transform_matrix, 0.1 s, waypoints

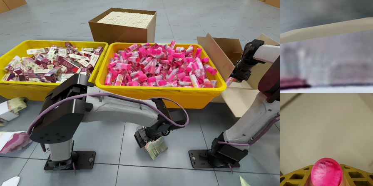R 399 -542 109, 32 -29 -90, -66 -75 1, 29. L 92 -34 27, 10 7 -99, 49 -87 -1, 79. Camera -87 13 566, 64 -1 -77, -1 -100 0
right matrix: 0.681 -0.659 0.319 0.399 -0.593 -0.752 -0.287 -0.542 0.429 0.006 -0.903 0.109; gripper: 0.029
left matrix: 0.867 0.488 0.100 0.092 0.484 -0.873 0.068 -0.034 0.120 -0.010 -0.993 0.027; gripper: 0.079

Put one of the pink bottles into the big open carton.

right matrix: 0.679 -0.658 0.326 0.405 -0.595 -0.753 -0.281 -0.544 0.430 -0.003 -0.903 0.101; gripper: 0.022
left matrix: 0.858 0.500 0.115 0.091 0.495 -0.866 0.071 -0.033 0.136 -0.004 -0.991 0.027; gripper: 0.072
